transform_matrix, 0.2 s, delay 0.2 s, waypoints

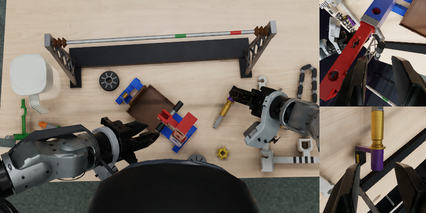R 279 -153 56, 39 52 -76, 13 79 60, 38. L 186 42 158, 33 -68 -66, 53 71 -47, 28. Camera 109 20 821, 18 0 -98, 2 -100 0
right matrix: -0.913 0.127 0.387 0.279 0.331 0.786 0.522 -0.153 -0.238 0.605 -0.760 0.056; gripper: 0.038
left matrix: -0.782 0.530 0.327 0.186 0.195 0.707 -0.680 0.042 -0.592 -0.468 -0.656 0.158; gripper: 0.028

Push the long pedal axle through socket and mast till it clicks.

right matrix: -0.914 0.128 0.386 0.284 0.330 0.788 0.520 -0.145 -0.237 0.603 -0.762 0.043; gripper: 0.039
left matrix: -0.783 0.532 0.323 0.186 0.190 0.699 -0.690 0.041 -0.593 -0.478 -0.648 0.158; gripper: 0.029
